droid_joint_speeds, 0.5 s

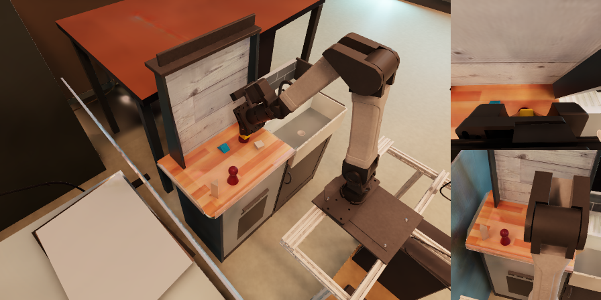R joints 5 106 45 14 3 4, 401 26 40, 69 0 -72, 0 -100 0, 26. Camera -52 532 735, 48 -43 -76, -67 -74 0

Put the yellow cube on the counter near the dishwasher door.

[0.33, -0.47, -0.34, -0.21, 0.17, 0.19, 1.00]
